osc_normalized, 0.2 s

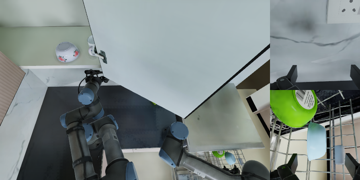R -213 -844 -254, 61 -62 -50, 6 -59 81, 79. L 374 221 317, 86 -2 -52, -3 -100 0, 88. Camera -196 -12 1069, 50 -1 -86, -3 -100 0

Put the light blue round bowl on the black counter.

[0.082, -0.077, -0.062, 0.000, 0.000, 0.000, -0.82, 0.000, 0.000, 0.000, 0.000, 0.000, 0.000, -1.00]
